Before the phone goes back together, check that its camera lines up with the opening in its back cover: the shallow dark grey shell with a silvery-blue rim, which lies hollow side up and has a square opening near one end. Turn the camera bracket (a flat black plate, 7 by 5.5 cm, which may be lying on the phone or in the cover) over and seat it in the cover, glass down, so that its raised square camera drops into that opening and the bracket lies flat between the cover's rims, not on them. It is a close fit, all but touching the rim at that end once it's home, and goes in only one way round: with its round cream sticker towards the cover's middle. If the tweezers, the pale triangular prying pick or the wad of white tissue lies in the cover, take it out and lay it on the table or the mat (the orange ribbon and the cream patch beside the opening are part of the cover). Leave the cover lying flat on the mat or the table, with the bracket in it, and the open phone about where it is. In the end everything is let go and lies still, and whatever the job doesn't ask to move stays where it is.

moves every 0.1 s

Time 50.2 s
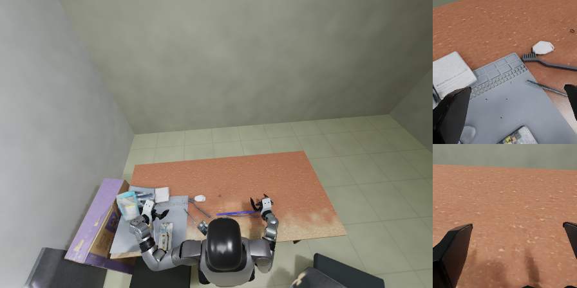C550 R554750360475528593597502526081e550743276 L419735340542558570589491454082e427723276

R490501496499493496460
R480501491498487492460
R472501488498482488472
R469500487498481488491
R468500487498480488500
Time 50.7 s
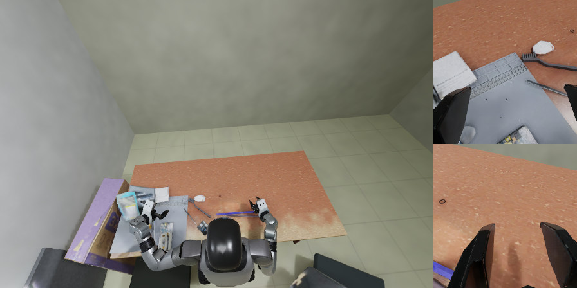C550 R546751356461535585589491545040e554742274 L419735340542558570589491454082e427723276

R467501486498480488500
R466502485497480488500
R466503484497481488500
R466503483497481488500
R466503484497481488500
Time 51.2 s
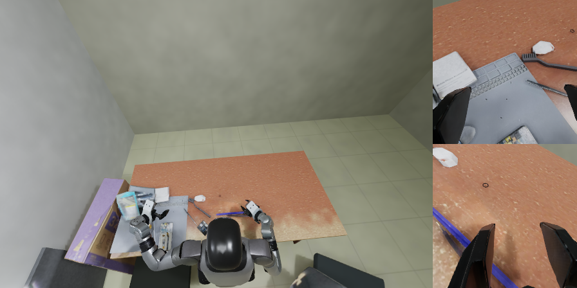C550 R531752349445546569569479569040e559740274 L419735340542558570589491454082e427723276

R465503484497481488500
R465503484497482488500
R466505483497482488500
R467505483497482488500
R467506483496481488500
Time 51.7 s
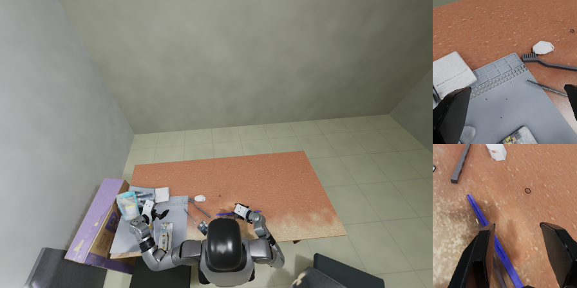C550 R516753343437559550541471586040e563738282 L419735340542558570589491454082e427723276

R467506483496482488500
R469507482496482487500
R470507482496482487500
R471508483496482487500
R472509483496483487500
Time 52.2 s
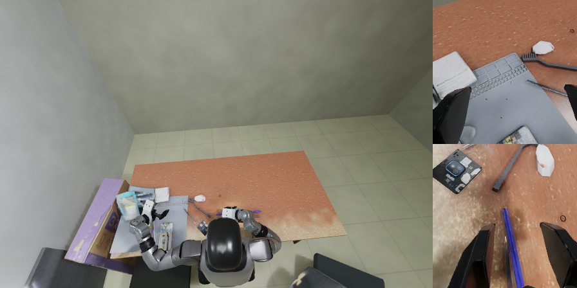C550 R501754335436572528508470595040e561735299 L419735340542558570589491454082e427723276

R473510484496483487500
R475510486496484487500
R476510487496484487500
R477509488497484487500
R478509490497483486500
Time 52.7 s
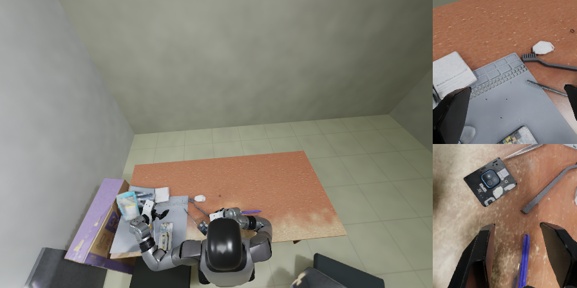C550 R489757329445583509476475594040e550730314 L419735340542558570589491454082e427723276

R479509490497483487500
R481509492497483487500e471488518
R481508492497483487500
R482507496498483488500
R484506498498483488500
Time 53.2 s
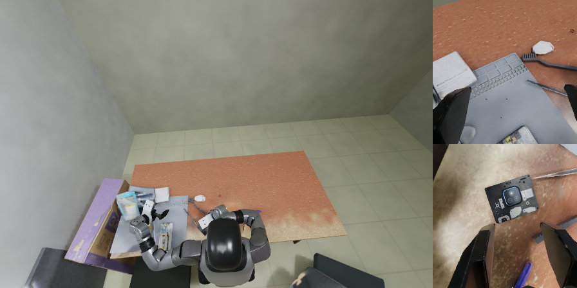C550 R480760324462592492447486584040e537725322 L419735340542558570589491454082e427723276

R486507497497483488500
R486506497497483488500
R489508498498486491500
R491509500499490493500e482486504
R493508501499493495500e487488504
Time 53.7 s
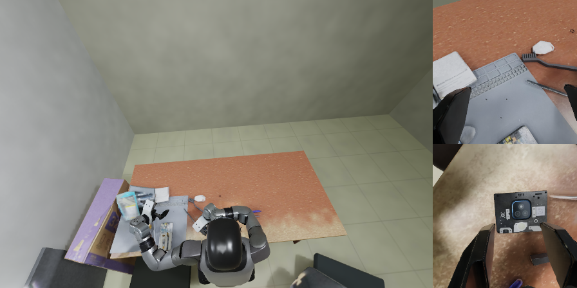C550 R475765321480596482428498569040e528720324 L419735340542558570589491454082e427723276

R493506501499495497500
R494502501
R496501504
R496502505
R496502504
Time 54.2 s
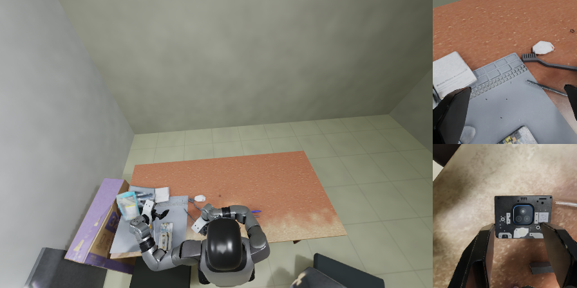C550 R475768321484597480425501566040e525718324 L419735340542558570589491454082e427723276

R496502504
R497501504
R496500504e498495502
R497498504e498494502
R497497503
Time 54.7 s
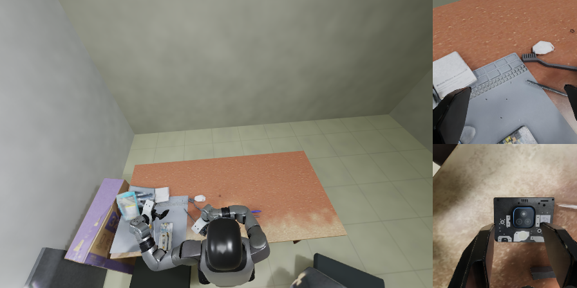C550 R474769320484597480425501566040e525718324 L419735340542558570589491454082e427723276

R497496504
R497496505
R497496505
R496495505
R496495505
R496495505
R497496505
R497496505
R497495505
R496495505
R494502507
R493508509
R493511510502502501500
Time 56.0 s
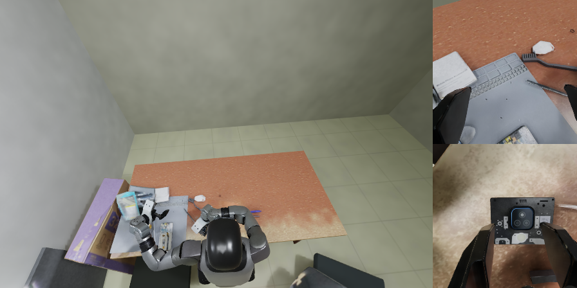C550 R474772321484597480425501566040e524719323 L419735340542558570589491454082e427723276

R494509509502502501500
R495505508
R496504507
R496504506
R496504505
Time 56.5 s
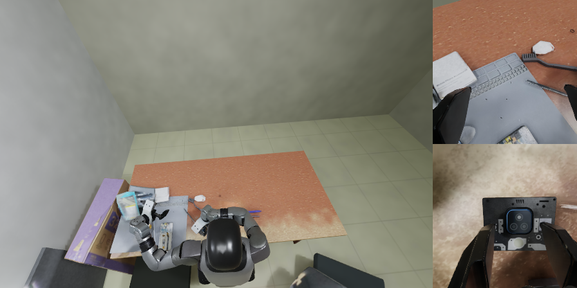C550 R473776322483597480425501567040e523720322 L419735340542558570589491454082e427723276

R497504505
R497505505
R497502504
R496500504
R497498505
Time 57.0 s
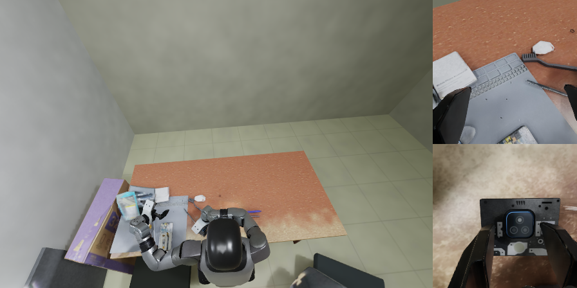C550 R473778322483597480425501566040e523721321 L419735340542558570589491454082e427723276

R497498505
R497498504
R497498505
R497498505
R497498505
R497498504
R497498504
R497497505
R497497505
R497498505
R497498505501502501494
R497498505501502501494
R497498505501502501488
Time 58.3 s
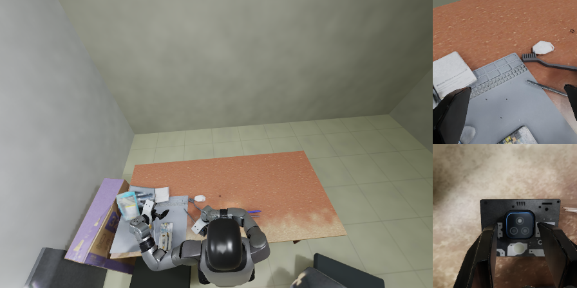C550 R473778322483597480425501566034e523721321 L419735340542558570589491454082e427723276

R498498505501502501488
R498498505501502501488
R498498505501502501488
R499498504501502500488
R499498504501502500488
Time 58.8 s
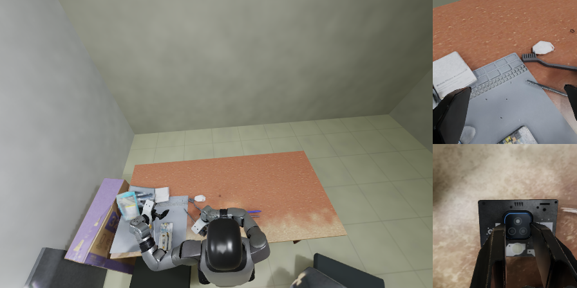C550 R473778322483597480425500566021e523721321 L419735340542558570589491454082e427723276

R499498504501502500494
R499498504501501501494
R498498504501501501494
R498498503501501501504
R499498504
R499498504
R499498504
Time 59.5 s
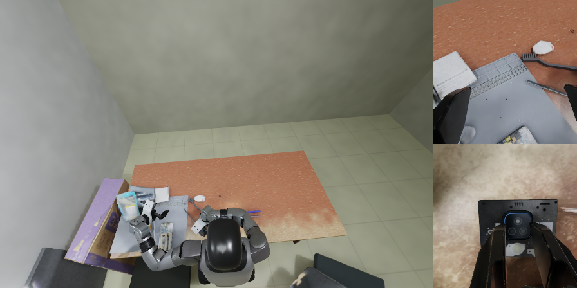C550 R473778322483597480425500566021e523721321 L419735340542558570589491454082e427723276

R499498504
R499498504
R499498504
R499498503
R498498503
R498498502
R499499502
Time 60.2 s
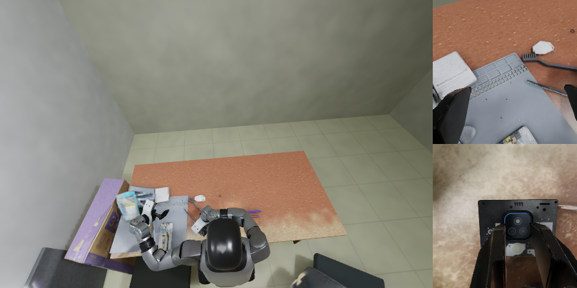C550 R473778323483597481426500567021e523721321 L419735340542558570589491454082e427723276

R499499502
R499499502
R499499502
R499499501
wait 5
R499492500 L504501500499500492495
R499485500 L509502500498500485495
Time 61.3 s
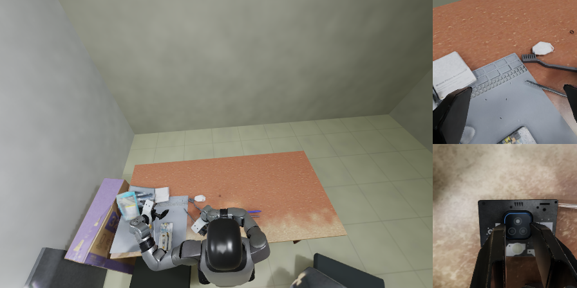C550 R472776323482597482427499568021e523721322 L419735340543556570588488455079e427723276

R499477501498500503500 L513503499497501478500
R498473501496501506500 L515504498496501477500e498496500
R497474502494502510500 L516505499496501476500e498496498
R496476502493502513500 L517504499496501476500
R494478502493502515500 L517502501498501476500
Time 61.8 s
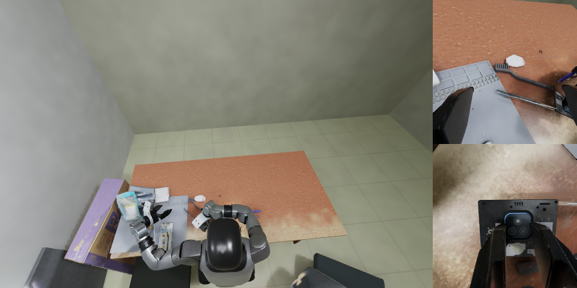C550 R472767325471593478429495571021e528719324 L425737339560542568579458456078e427722277

R494478502493502516500 L517502500497501477500
R493478504493502516500 L518503499497501476500
R493477505492502516500 L518503499496501476500e501501499
R493477507492502516500 L518503499497501476500e501501498
R493477508493503516500 L518502500497501476500
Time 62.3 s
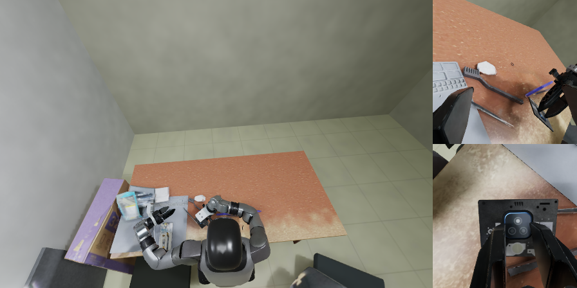C550 R470759328451582470435487575021e535721324 L432738339572523566561432458078e428724278

R494477509493503516500 L519500501498501476500
R494477509493503516500 L519501501497501476500
R494477510493503516500 L519501500496501476500
R494477511493503516500 L518500500497501476500
R494478512493503516500 L518499500497501477500e505507500
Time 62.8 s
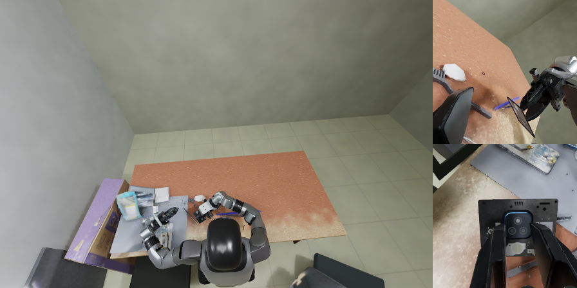C550 R468751332433566467442482580021e538722323 L439739340576500566535415461078e431729279

R494478512492503516500 L519499500497501477500e505507499
R495478512492502516500 L519498501497501476500
R495477511492502516500 L519498502497501476500
R494478511493502516500 L518498502497501476500
R495478511493503516500 L518497502497501476500
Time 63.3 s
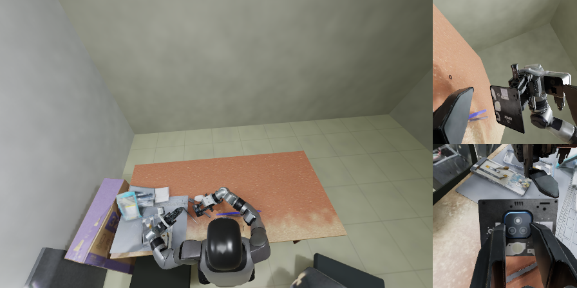C550 R466744338419547465451479585021e538723323 L447739340572478566504407464078e435734279

R495479511493503517500 L517496502497502476500
R495479510493503517500 L517495502497502477500
R496482510494502515500 L518494503498501481500
R497484507495501512500 L518493503498501485500
R498487506496501510500 L516491503500501489500
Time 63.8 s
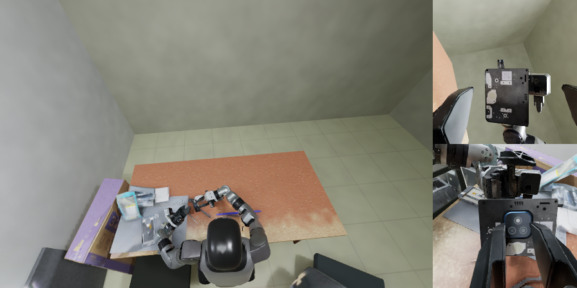C550 R465738342410527465459479589021e535724322 L453738342564462567478408469078e441739280

R498488504497501508500 L513491502501502492500
R497489504497501508500 L511493501501502495500e503502498
R497488503497500509500 L509493501502501497500e499500497
R497488504497500509500 L509494501
R498488504498500509500 L509494502
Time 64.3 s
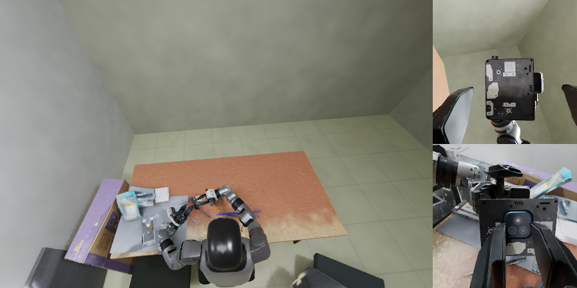C550 R464735344407515467464480591021e533724322 L456737343562459567474409469078e443740279

R499491502499500506500 L508495501
R499494500500500504500 L508495501
R498495499 L506495500
R498495498 L505496500
R499495499 L504496499
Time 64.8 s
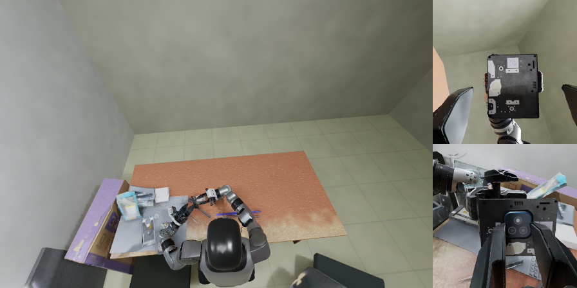C550 R464734345406512468466479592021e532724322 L458736343562459567474409469078e444741279

R499495498 L503496499
R499496498 L503496499
R498495498 L503497499
R499496498 L503497499
R499496498 L503497499
R499496498 L503497499
R499496498 L503497499
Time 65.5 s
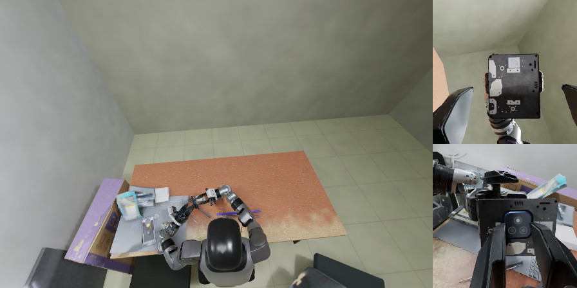C550 R463734345406512467466479591021e532724322 L458736343562459567474409468078e444741279

R499496498 L503497499
R499496498 L503498500
R499497498 L502499500
R499498499
R499498499
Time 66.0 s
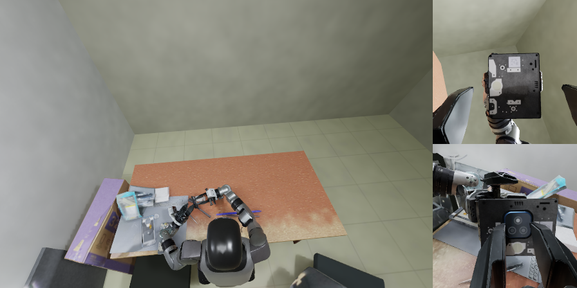C550 R463733345406511467466479591021e532724322 L458735343561458567473409468078e444741279

hold
R499498499
R499498499
R499498499
R499498498
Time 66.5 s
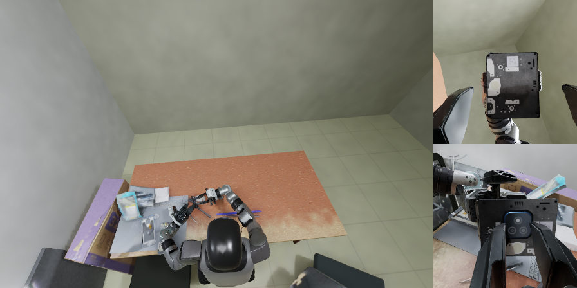C550 R463734345406511467466479592021e532724322 L458735343562458566473409468078e444741279

R499498498
R499497498 L504499501500501501500
R499497498 L508499501
R499497498 L510499501501501501500
R499498498 L509498501
R499498498 L506499501501501501500
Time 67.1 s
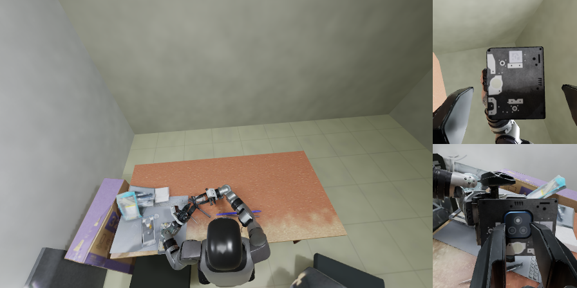C550 R463733345406511467466479592021e532724322 L462735343563457565472410467078e446742279

R499499499 L505498502
R499499499 L506498502
L506498502
R499498498 L504498501
R499498498
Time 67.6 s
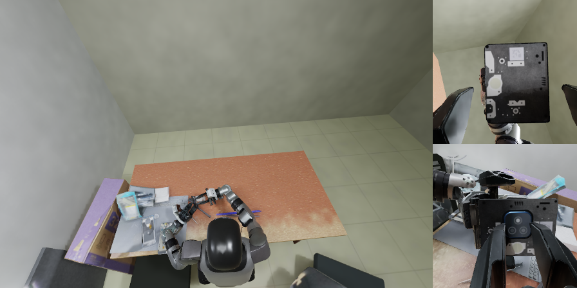C550 R463733345406511467466479591021e532724322 L464734344564457564472410467078e447743279

R499498498 Le496498498
Le496498498
hold
hold
hold
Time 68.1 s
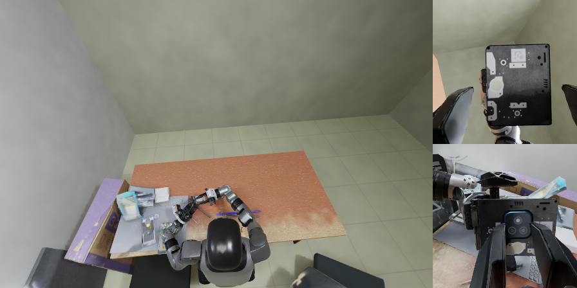C550 R463733344406511467465479591021e532724322 L464734344563457564472410467078e446742279

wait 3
L498501500
L498500500
L498501500500500500494
L499502500499500500494
L499502500499500500488
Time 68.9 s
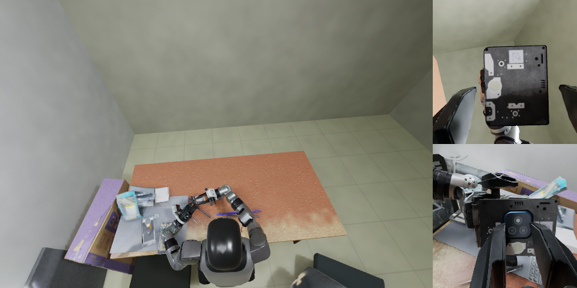C550 R463733344406511467465478591021e532724322 L464733344563456564472410466071e446742278

L500502501499500501488
L500502500499500501488
L500502500499500501488
L500502500499500500488
L500501500500500500488
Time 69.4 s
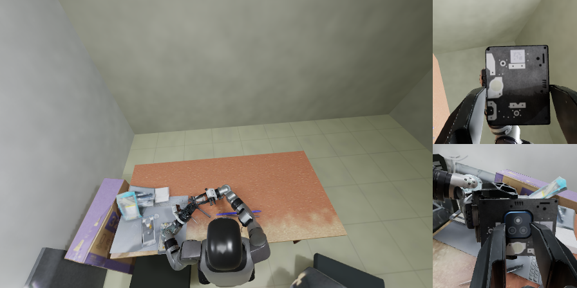C550 R463733344406511467465478591021e532724322 L464733344563457564473410467055e446742278

L500501500500500500488
L500501500500500500494
L500501500500500500494
L500502500499500501494
L500501501499500501504
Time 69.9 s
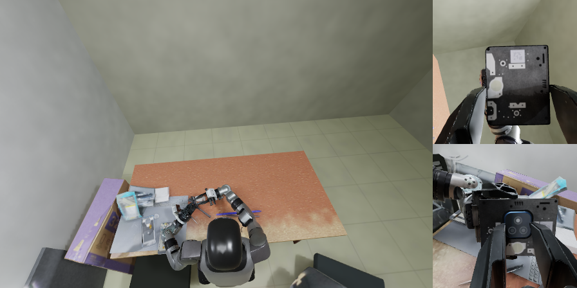C550 R463733344406511466465478591021e532724322 L464733344563457564473410466054e446742278

hold
hold
R500501500500500500522
R500500500500500500522
R501500501500500500514
